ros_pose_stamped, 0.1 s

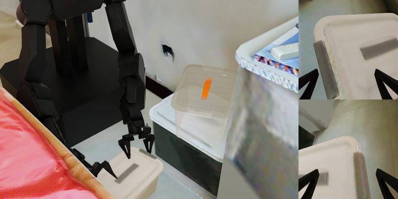R 616 -303 173, 69 39 -61, 15 -90 -41, 99. L 546 -85 156, 64 -32 -70, -16 -94 29, 100. Camera 1434 -793 1263, -61 53 -59, 65 76 0
right_pose: {position: {x: 0.6160, y: -0.3027, z: 0.1729}, orientation: {x: -0.896, y: 0.012, z: -0.384, w: 0.222}}
right_gripper: {position: 0.0993}
left_pose: {position: {x: 0.5457, y: -0.0846, z: 0.1556}, orientation: {x: 0.920, y: -0.022, z: 0.354, w: 0.165}}
left_gripper: {position: 0.0998}

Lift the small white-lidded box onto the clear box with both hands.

right_pose: {position: {x: 0.6053, y: -0.2706, z: 0.1653}, orientation: {x: -0.899, y: 0.000, z: -0.377, w: 0.224}}
left_pose: {position: {x: 0.5472, y: -0.1080, z: 0.1531}, orientation: {x: 0.920, y: -0.015, z: 0.350, w: 0.173}}
left_gripper: {position: 0.0989}
